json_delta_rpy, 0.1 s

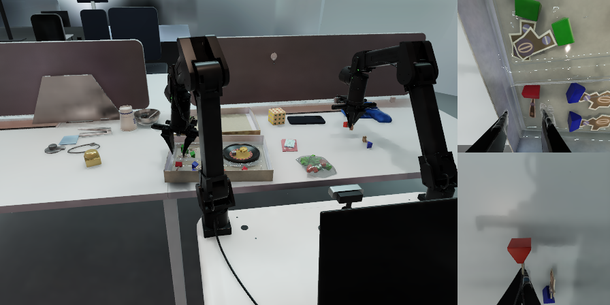R 425 -262 56, -2 0 -100, 0 -100 0, 2. L 298 388 63, 3 12 -99, -27 -95 -13, 34. Camera -619 366 559, 87 -13 -48, -15 -99 0

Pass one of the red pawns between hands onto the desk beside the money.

{"right": {"position": {"x": 0.3, "y": 0.0, "z": -6.1}, "rotation": {"roll": 0.0, "pitch": -0.1, "yaw": 0.0}, "grip": 0.00}, "left": {"position": {"x": 0.2, "y": -0.3, "z": -8.9}, "rotation": {"roll": 0.0, "pitch": 0.1, "yaw": 0.4}}}
